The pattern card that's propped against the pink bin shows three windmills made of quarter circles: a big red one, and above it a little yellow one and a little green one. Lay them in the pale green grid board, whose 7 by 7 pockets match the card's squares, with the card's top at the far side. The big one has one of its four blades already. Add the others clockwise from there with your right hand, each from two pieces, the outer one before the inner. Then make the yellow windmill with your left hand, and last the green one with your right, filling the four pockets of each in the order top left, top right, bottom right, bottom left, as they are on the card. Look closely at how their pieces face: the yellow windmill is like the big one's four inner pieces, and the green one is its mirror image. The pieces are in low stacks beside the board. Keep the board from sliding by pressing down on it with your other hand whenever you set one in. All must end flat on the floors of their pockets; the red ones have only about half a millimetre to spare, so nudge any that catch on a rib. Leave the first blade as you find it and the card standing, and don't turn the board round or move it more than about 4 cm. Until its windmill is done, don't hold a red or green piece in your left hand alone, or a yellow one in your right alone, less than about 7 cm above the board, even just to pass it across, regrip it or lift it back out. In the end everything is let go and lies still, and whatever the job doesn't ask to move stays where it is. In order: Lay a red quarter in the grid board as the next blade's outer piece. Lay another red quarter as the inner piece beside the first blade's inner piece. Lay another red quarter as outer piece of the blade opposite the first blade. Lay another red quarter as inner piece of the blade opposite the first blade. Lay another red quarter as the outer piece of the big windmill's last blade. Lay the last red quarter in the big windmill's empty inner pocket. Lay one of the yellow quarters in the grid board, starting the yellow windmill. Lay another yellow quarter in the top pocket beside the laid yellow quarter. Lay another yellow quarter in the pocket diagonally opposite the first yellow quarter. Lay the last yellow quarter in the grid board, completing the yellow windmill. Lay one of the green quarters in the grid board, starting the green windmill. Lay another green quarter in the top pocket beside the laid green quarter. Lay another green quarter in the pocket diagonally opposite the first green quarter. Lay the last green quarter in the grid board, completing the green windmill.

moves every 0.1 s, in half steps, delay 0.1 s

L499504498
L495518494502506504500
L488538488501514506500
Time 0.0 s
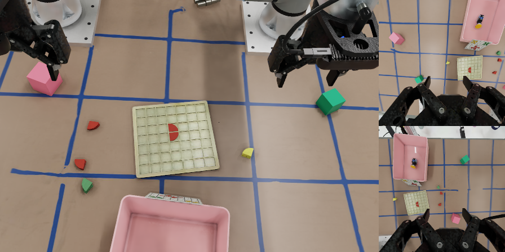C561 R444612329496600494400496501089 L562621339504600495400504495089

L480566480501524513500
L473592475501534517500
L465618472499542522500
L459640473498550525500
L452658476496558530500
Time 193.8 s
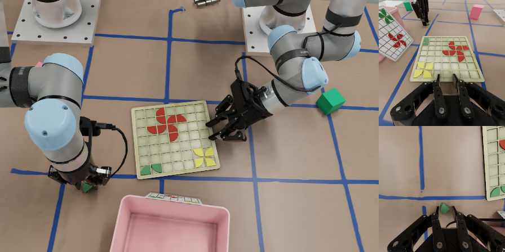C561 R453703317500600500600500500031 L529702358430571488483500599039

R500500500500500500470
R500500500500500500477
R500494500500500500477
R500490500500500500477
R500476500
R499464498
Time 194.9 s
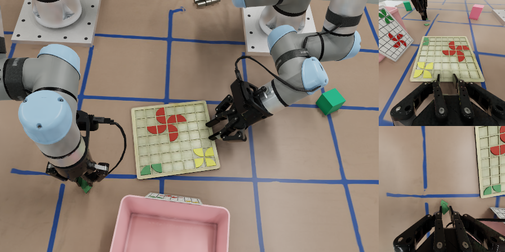C561 R453695317500600500600500500023 L529702358430571488483500599039

R500488500
R500492500
R500496500
hold
hold
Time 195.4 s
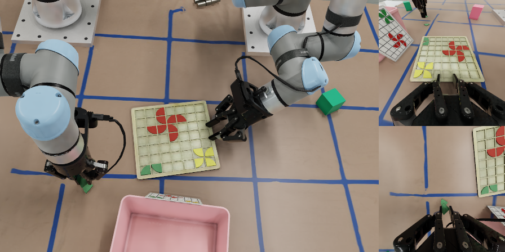C561 R453694317500600500600500500023 L529702358430571488483500599039

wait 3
R503502501500504500490
R505504502500510500490
R510504502500516500490
R514506507500524500490
R519506507500530500490
R522508510502536499490
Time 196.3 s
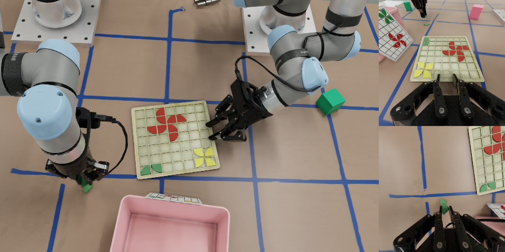C561 R454694317500600500600500492023 L529702358430571488483500599039

R525510513502542499490
R528510514502548499490
R532512516500554500490
R534512517500560500490
R535512519500564500490
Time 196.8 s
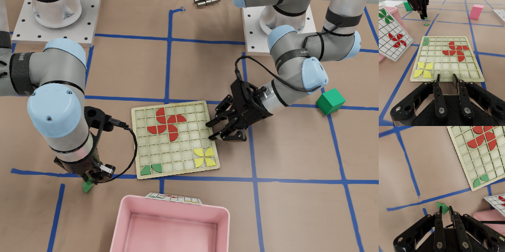C561 R458694319500600500595500468023 L529702358430571488483500599039

R538512520501568502490
R538514520501572502490
R540514521501574502490
R541514523500578500490
R542514525502580499490
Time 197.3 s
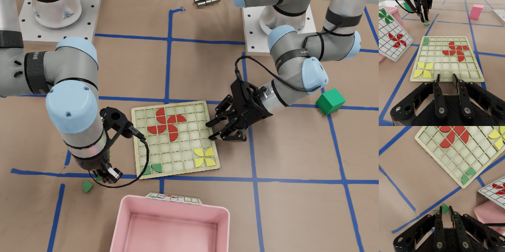C561 R463696321499600500577500436023 L529702358430571488483500599039

R543514527502582499490
R545514526502582499490
R546514528500582500490
R546514528500582500490
R544514528500582500490
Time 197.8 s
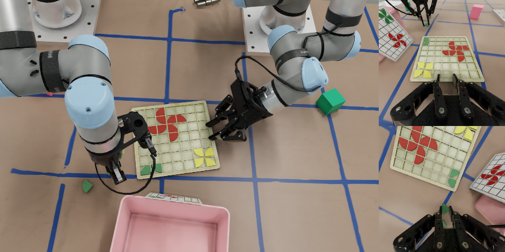C561 R470697325500600500543500409023 L529702358430571488483500599039

R542514529500582500490
R541514527502580499490
R539514528502580499490
R539514528502576499490
R537514527502574499490
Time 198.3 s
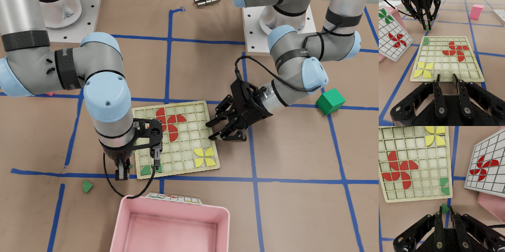C561 R476699329500600500501500400023 L529702358430571488483500599039

R537512527500570500490
R534512526500566500490
R531512525500562500490
R528512523502558499490
R525510522502552499490
